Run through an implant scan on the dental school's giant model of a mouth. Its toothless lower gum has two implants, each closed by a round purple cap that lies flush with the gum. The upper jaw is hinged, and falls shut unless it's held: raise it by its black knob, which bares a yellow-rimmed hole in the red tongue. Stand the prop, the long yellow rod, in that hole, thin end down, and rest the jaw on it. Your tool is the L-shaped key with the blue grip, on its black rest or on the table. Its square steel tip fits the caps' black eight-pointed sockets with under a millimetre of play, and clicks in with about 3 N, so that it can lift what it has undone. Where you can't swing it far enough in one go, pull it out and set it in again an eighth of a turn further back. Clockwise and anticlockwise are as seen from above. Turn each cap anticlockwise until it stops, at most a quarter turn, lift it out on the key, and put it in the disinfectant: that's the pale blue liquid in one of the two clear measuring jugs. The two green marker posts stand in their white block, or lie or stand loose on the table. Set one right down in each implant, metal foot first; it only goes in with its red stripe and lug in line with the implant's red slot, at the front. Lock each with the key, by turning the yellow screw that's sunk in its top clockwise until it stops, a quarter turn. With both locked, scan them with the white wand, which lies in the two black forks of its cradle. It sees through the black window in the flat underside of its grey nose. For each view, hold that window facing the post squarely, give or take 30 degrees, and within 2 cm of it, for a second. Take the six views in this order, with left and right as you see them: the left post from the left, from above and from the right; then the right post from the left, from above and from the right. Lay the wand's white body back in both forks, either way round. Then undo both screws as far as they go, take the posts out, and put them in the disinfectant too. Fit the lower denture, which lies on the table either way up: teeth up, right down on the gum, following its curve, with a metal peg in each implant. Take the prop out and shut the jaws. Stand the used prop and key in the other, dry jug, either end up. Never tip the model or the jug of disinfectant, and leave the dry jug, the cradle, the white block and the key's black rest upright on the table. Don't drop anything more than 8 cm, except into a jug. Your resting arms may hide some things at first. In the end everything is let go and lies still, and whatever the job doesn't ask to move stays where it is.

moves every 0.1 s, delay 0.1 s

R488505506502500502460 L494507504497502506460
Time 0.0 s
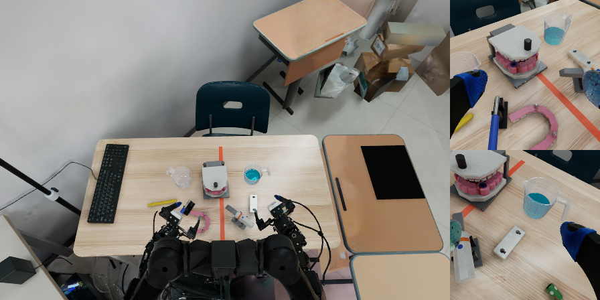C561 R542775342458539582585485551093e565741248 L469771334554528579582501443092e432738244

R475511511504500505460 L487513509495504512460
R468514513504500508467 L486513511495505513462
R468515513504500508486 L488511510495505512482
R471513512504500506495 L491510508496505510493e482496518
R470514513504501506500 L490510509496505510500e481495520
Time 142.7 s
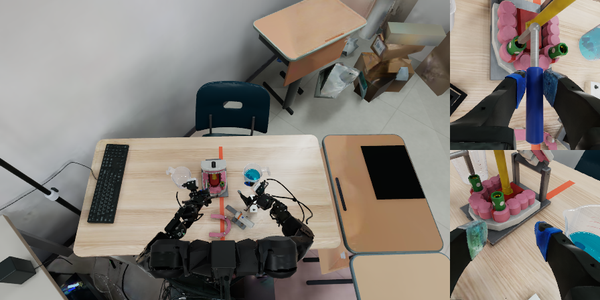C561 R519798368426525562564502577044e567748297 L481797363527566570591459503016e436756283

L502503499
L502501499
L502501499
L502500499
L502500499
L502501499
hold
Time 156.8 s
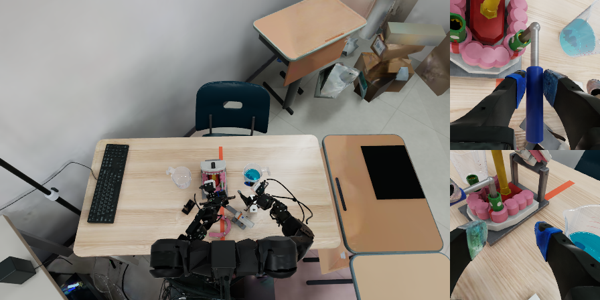C561 R519798368426525562564502577044e567748297 L500800363527565571590457505016e455761282

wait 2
L498498501500506500490
L496496502500513500490
L492498502500519500490
L491499502501520500490
L490500503501520501490
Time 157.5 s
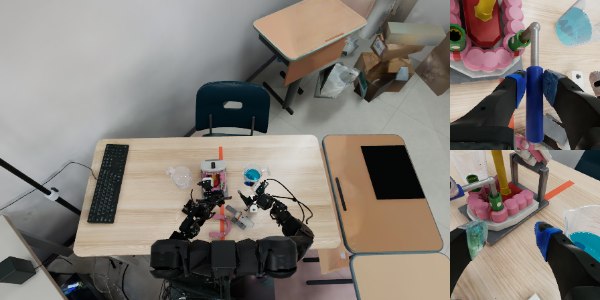C561 R519798368426525562564502577044e567748297 L498800363540566564589456489016e449760284

L491499503501520501490
L492500503501520501490
L492500503501520501490
L492500504501521501490
L492500504501521501490
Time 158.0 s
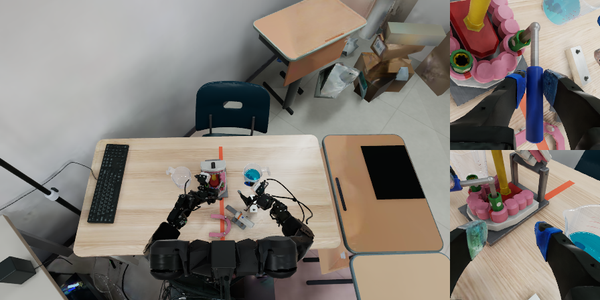C561 R519798368426525562564502577044e567748297 L494800364561565545579456456016e441755293

L493500505500520502490
L494499505500520502490
L495499506499519504490
L496498506499518505490
L499499504501506503490
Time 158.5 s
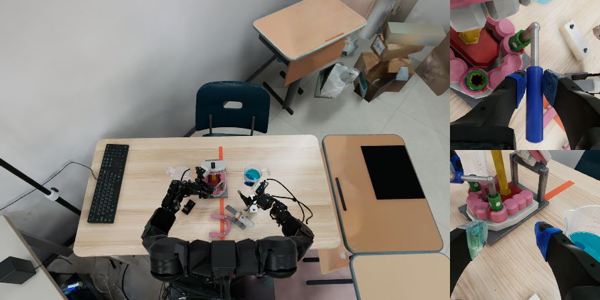C561 R519798368426525562564502577044e567748297 L491800366570568521562457434016e440751302

L500499501502495499490
L502500498503490497490
L501501497503490497490
L502500498502495498490
L501499499
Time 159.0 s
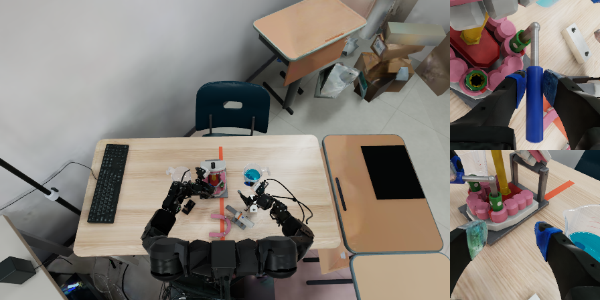C561 R519798368426525562564502577044e567748297 L492800366569566530568456441016e439751301

L503497501e496497502
L504496502e496497503
L503495502
L503493503
L502490501
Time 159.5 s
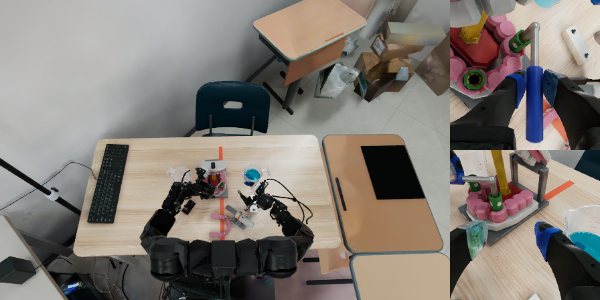C561 R519798368426525562564502577044e567748297 L492800366568567530568457441016e438751301

L501488501
L500485501503500498490
L499484501502500498490
L500490499502494500490
L503495498502488500490
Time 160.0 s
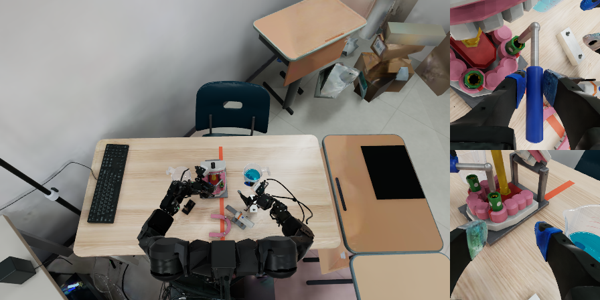C561 R519798368426525562564502577044e567748297 L491795366567567533571457444016e437751299

L508497494502485499490
L509498494502484499490
L510497495502483498490
L512496495502483498490
L512496495502483498490
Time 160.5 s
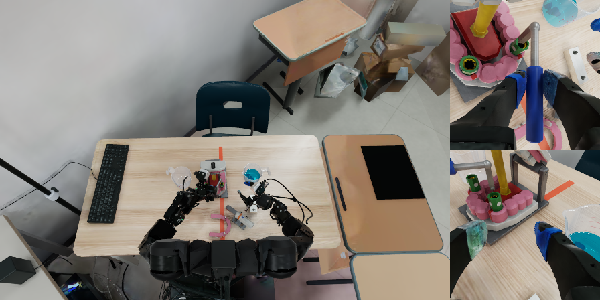C561 R519798368426525562564502577044e567748297 L493795365555567550584458465016e438754292

L513496495502484498490
L513496497501484498490
L512496498502483498490
L512497498502483499490
L511499497501483499490
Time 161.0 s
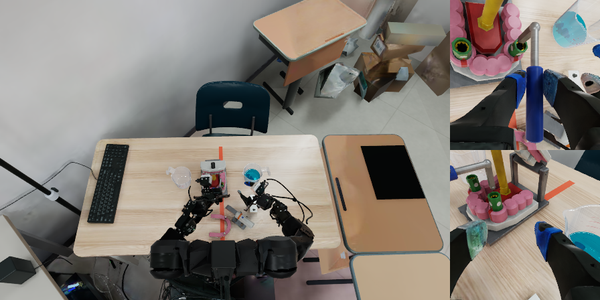C561 R519798368426525562564502577044e567748297 L497795364534567566591458496016e447759286

L511498499501484499490
L510497500502485499490e533506487
L505499501502496499490e518503490
L499502500500505498490
L491503503501508501490
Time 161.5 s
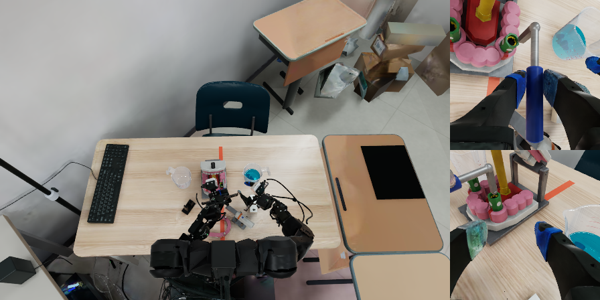C561 R519798368426525562564502577044e567748297 L501795363526566570590456509016e457761282

L494500504502505501490
L498496505503502500490
L499496504
L499496504
L500496503
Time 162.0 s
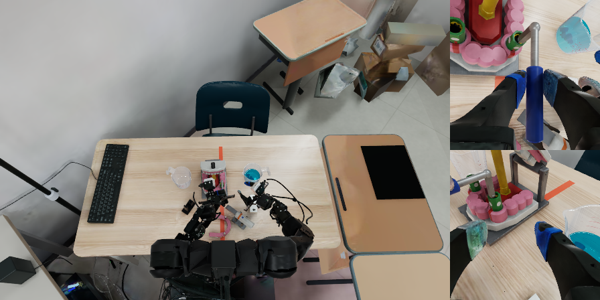C561 R519798368426525562564502577044e567748297 L500797363529567568590457504016e454761282

L500496503
L500496503
L500498502
L499498501
hold
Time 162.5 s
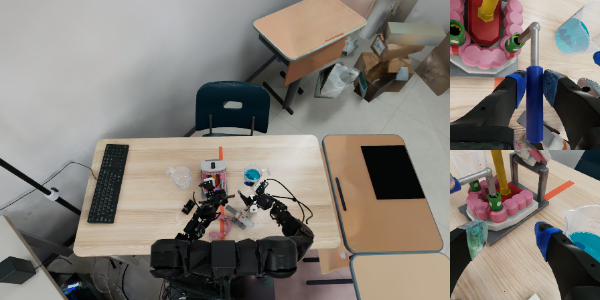C561 R519798368426525562564502577044e567748297 L499797363529566569590457503016e454761282

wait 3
L501501499
L502502498
L502505498
L501507498
L501508497499501501490
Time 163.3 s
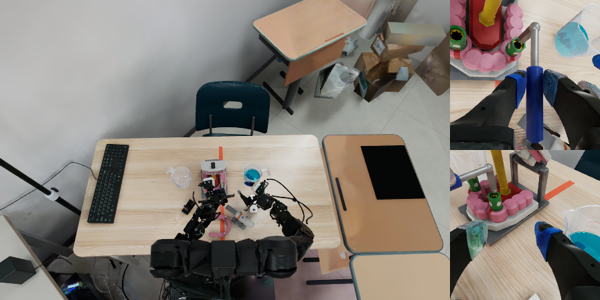C561 R519798368426525562564502577044e567748297 L499797364529565570590457503016e454761282

L501508497
L500508497
L498508497
L499507497
L500506498
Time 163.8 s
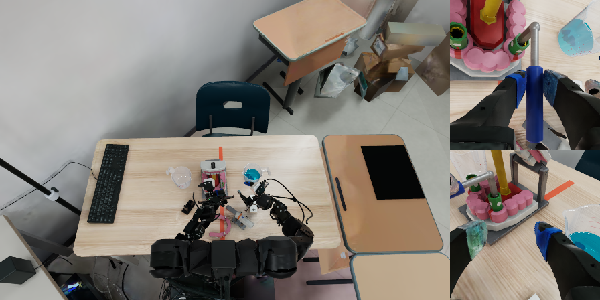C561 R519798368426525562564502577044e567748297 L499799364529565570591458502016e454761282

L501504498
L500504498
L500503498
L500503498
L500503498
L500503498
L500503498
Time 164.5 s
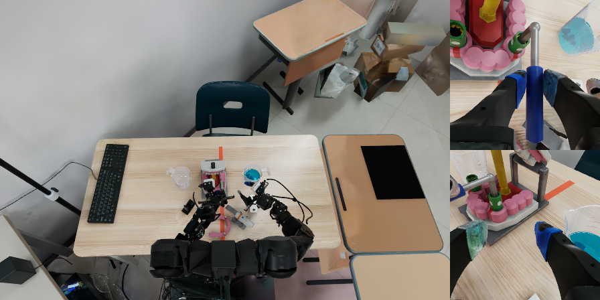C561 R519798368426525562564502577044e567748297 L499799364530565570591458501016e454761282

L499503499
L499501498
L499500498500500500490
L499502498
L500503498
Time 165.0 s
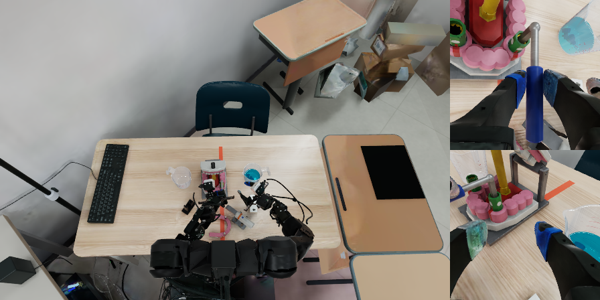C561 R519798368426525562564502577044e567748297 L499799363529565570590457501016e454761282

L500503498
L500503498
L499503498
L499503498
L500502498
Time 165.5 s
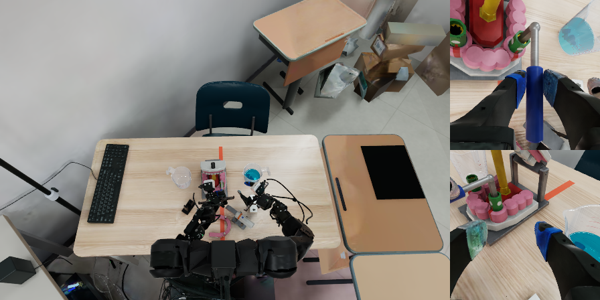C561 R519798368426525562564502577044e567748297 L499800363529564571591457501016e454761281

L500501498
hold
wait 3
L499498502500504500490
L498495504500509500490
L495496504500513501490
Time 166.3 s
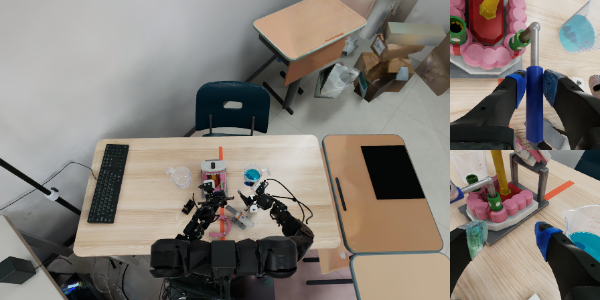C561 R519798368426525562564502577044e567748297 L499800363533565568590457497016e452761282

L493499503500515501490
L492499504501517501490
L491499504500519501490
L491499505500519501490
L492499504501520501490
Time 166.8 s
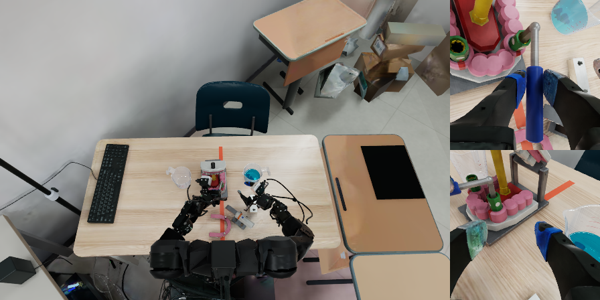C561 R519798368426525562564502577044e567748297 L495800363551566555586457471016e444758288

L492500505501520501490
L492500506501520501490
L493499506500520501490
L492499506500520502490
L494499507500520503490
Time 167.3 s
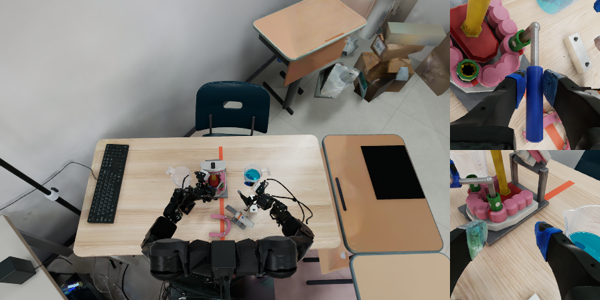C561 R519798368426525562564502577044e567748297 L492800365567566535571457444016e440753298

L495498508499520504490
L496497508499518505490
L496497508499517506490
L499498505500506502490
L500498502502496500490
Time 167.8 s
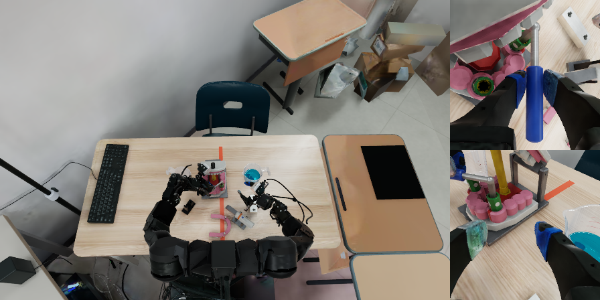C561 R519798368426525562564502577044e567748297 L490799367570570515557458429016e441748308

L501499500503490498490
L501500498503490497490e488503487
L501499499502495498490e490499495
L500498501
L503496503
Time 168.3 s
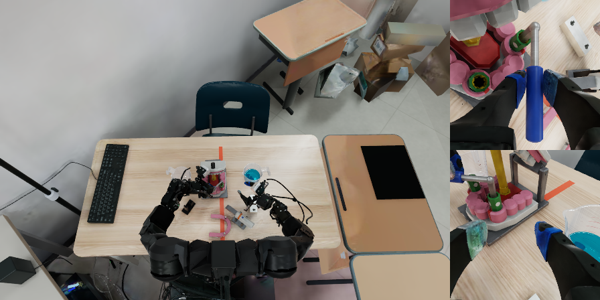C561 R519798368426525562564502577044e567748297 L491800366570568524564458436016e438749304

L504495503
L504493503
L503492504
L502489504
L501486504
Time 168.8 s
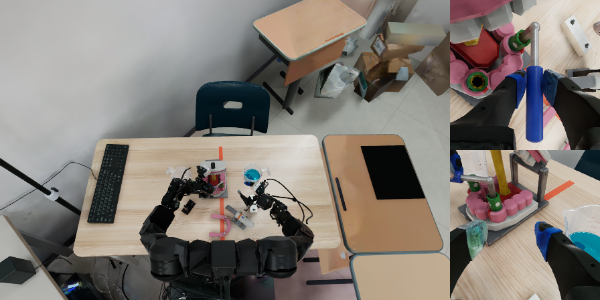C561 R519798368426525562564502577044e567748297 L491799366568569524565458436016e438749304

L500483504
L500481503503501498490
L499487504e492494502
L500492504e494495503
L500496503
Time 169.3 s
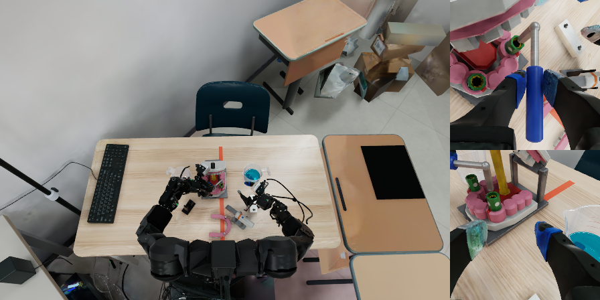C561 R519798368426525562564502577044e567748297 L490795366569569523564458435016e436748304

L502495504
L502494504
L502495504
L501496503
L500498502
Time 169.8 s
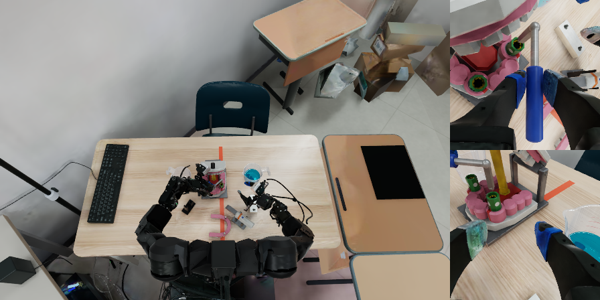C561 R519798368426525562564502577044e567748297 L491794366569568524564459435016e435747305

hold
hold
hold
hold
R503498486502500500512 L491499493505499500490
R506496471505500499512 L482498487511499499490
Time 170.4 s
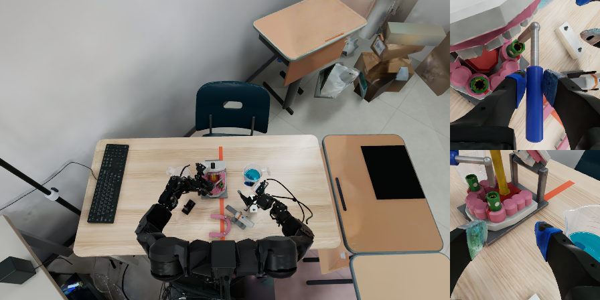C561 R520797367426524563565500576049e568747295 L490792367570566527563461433016e433747303

R504499472503500499507 L482502485508500500490
R502497472504499499500 L484504486507500500490
R503493470506499499500 L485499489510500499490
R507496462506499498500 L480500486511500500490
R503499475503500499500 L487503489506500500490
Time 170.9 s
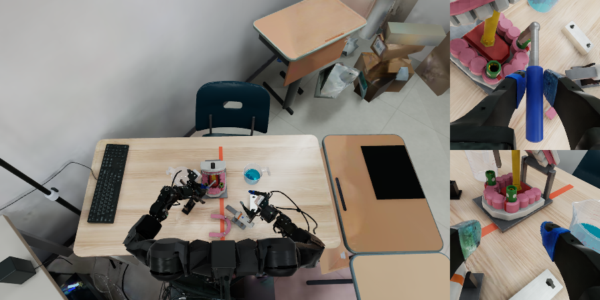C561 R524796352427520565564491576055e575744286 L481792362569560541565474428016e426746294

R502497477503500499500 L487503493506500499490
R503495471505499499500 L483502499509500499490
R506497461505499498500 L476505499510499501490e488490492
R503499474503499499500 L484505498505499501490e490491496
R502498474503499499500 L484507501505500501490
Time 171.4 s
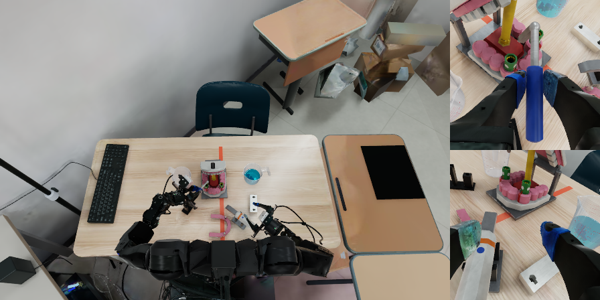C561 R526795338427518565564485576055e580740278 L474792361569554548565484426016e422744289

R505497470506500498500 L481504510510500499490
R507499461505499498500 L476505514511499499490
R503500475 L484503510506499500490
R505513486501499499500e493507492 L488502509506499500490
R507522491502499499500e486516495 L489501510508500499490e500497509
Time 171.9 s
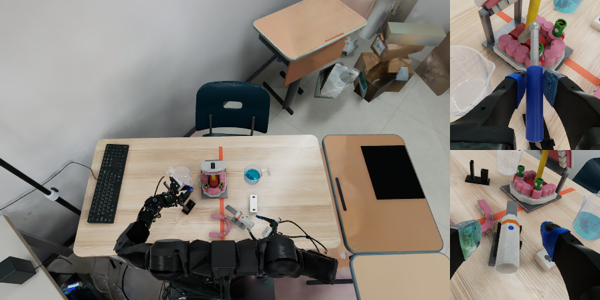C561 R529794327425513565562477575055e580739274 L466793365569545556565495424016e421743290

R509527490500501498500 L486504510506499499490e500496511
R507521492 L488506507504500501490
R504517496 L492503504
R502514500 L498501502
R501512501500499499500
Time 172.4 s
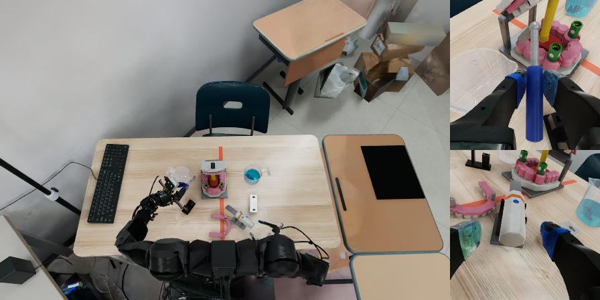C561 R532804324427514566563476574055e575745273 L460794368569541560566500425016e421742293

R501510501 L502500500
R501509501 L502500499e497494505
R500508500 L503500499e497493506
R500508500
R499508501 L498499502
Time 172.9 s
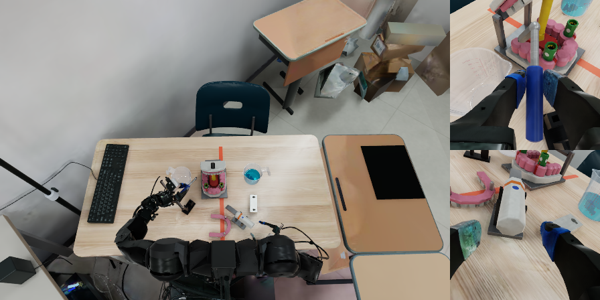C561 R534808324426515566562475575055e571748275 L461795367569541559565500424016e421741294

R499506500
R498502500
hold
R498500500
R498501499
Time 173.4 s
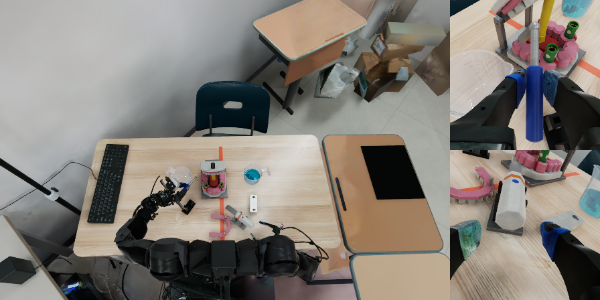C561 R534810325427515566562475574055e569750276 L461794368570541559565500424016e421740294

hold
R498500500
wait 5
R495501504
R490502508
R491501507
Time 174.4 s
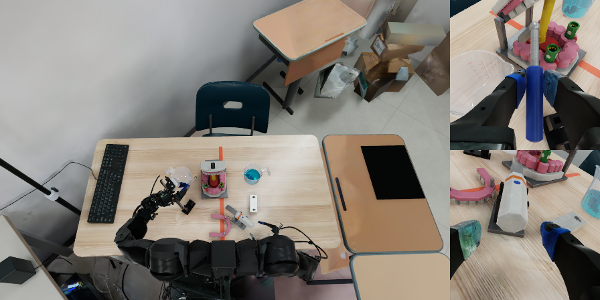C561 R532810326426515566562476575055e569750277 L461794368570540559565500424016e421740294

R493501506
R494501506
R493501507
R495501505
R496502504
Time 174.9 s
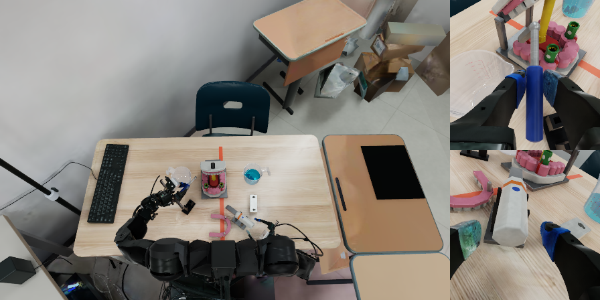C561 R528811329426515566562476575055e567751278 L461794368570541559565500424016e421740294

R496502504500499499500
R496503505
R496503506
R498502503
hold
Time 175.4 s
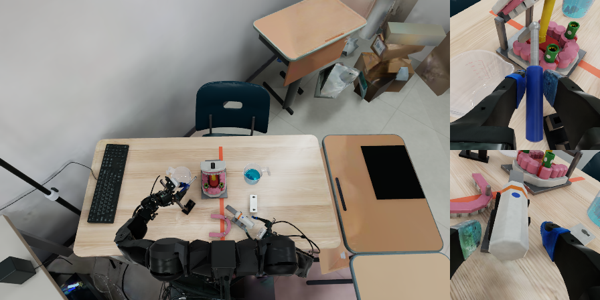C561 R526811331426514565561475575055e566752280 L461794368570541559565500424016e421740294

R501501499499501499460
R501501499499501499460
R502500500500500500460
R503501499500500499469
R502500500500501499468
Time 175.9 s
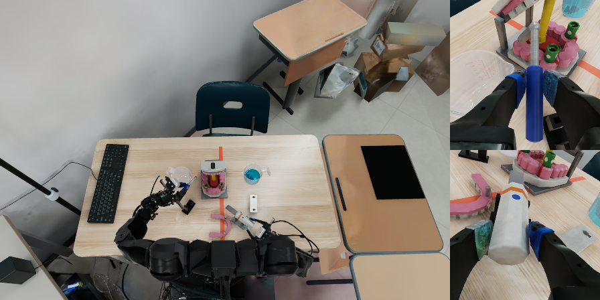C561 R526811331426515565561475575032e566752280 L461794368570541559565500424016e421740294

R501500500499501499468
hold
hold
hold
hold
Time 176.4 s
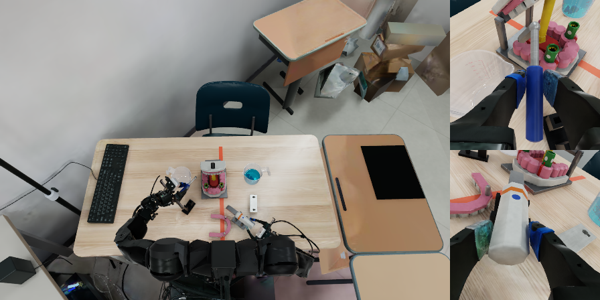C561 R526811331426516565561475575032e568751279 L461794368570541559565500424016e421740294

R502492500
R503482500
R499477502501500499490
R492476506503499499490
R486480508502498496490
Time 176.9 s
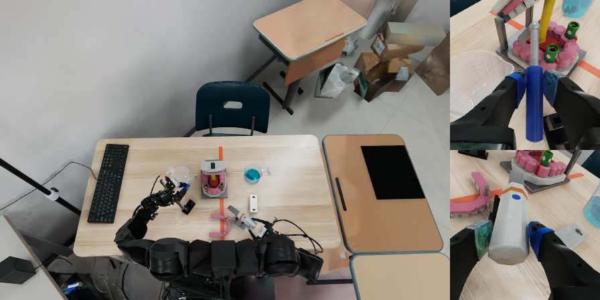C561 R526806331427521565560474576032e574746277 L461794368570541559565500424016e421740294

R485484508501497493490
R479480512502496490490
R475477516502495487490
R471474517502494485490
R470472518502494485490
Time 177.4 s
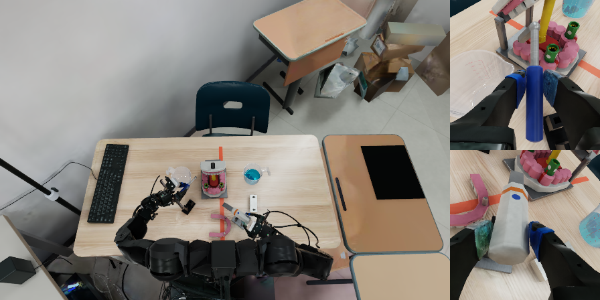C561 R519801336431540561547461579032e579741278 L461794368570541559565500424016e421740294

R469472517502494485490
R469474516501493485490
R470474517502493485490
R469474517502494485490
R467473516501494485490
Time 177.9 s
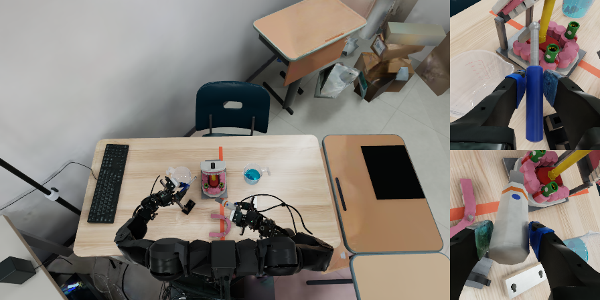C561 R507792343444562555525449582032e577741287 L461794368570541559565500424016e421740294

R468474516501493485490
R469475516502493485490
R471477517501494484490e465516532
R470477516501494484490e460512535
R471476517501494484490
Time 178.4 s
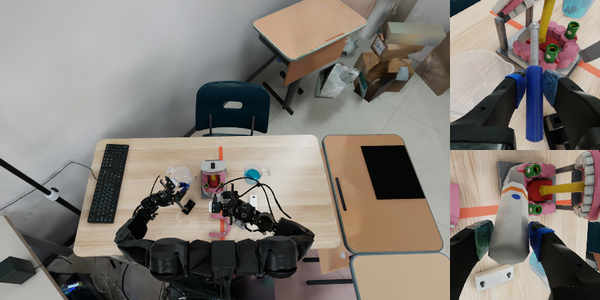C561 R494783350461577550500446584032e563747301 L461794368570541559565500424016e421740294

R473478518501494483490
R472480517501494483490
R475488515501495485490e465481537
R479495513501496488490e473478532
R487505512501497490490
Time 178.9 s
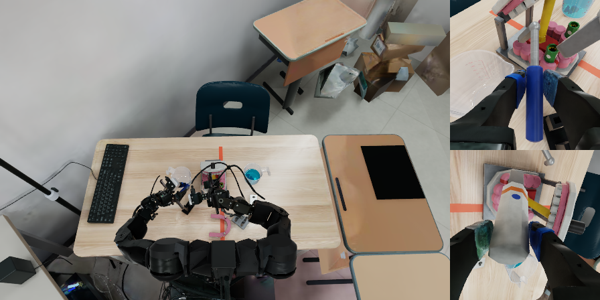C561 R483777357480585548478448583032e545745316 L461794368570541559565500424016e421740294

R489508510501498493490
R490508507500498495490
R492506506e494491509
R495505504e499492507
R497505503
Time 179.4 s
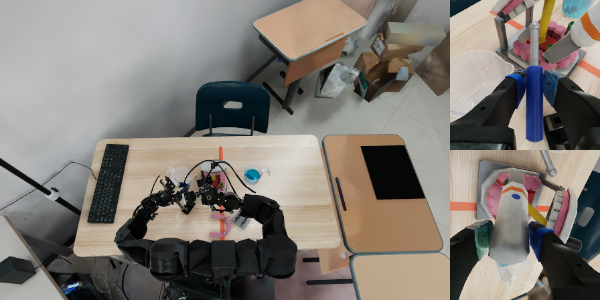C561 R480782359486587548473450582032e539741321 L461794368570541559565500424016e421740294

R498505502
R498505503
R497505502
R497503502
R497501500
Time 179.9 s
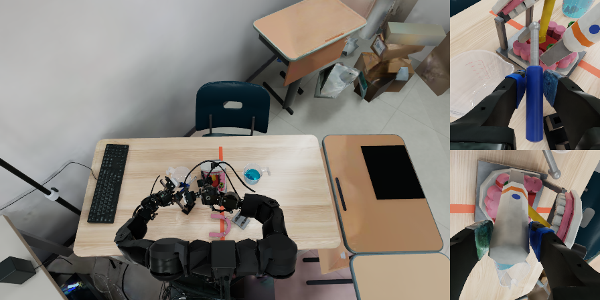C561 R480785361487587548473450582032e539741321 L461794368570541559565500424016e421740294

R496499500
R496498500
R496498500
R496498500
R496498500
R497498500
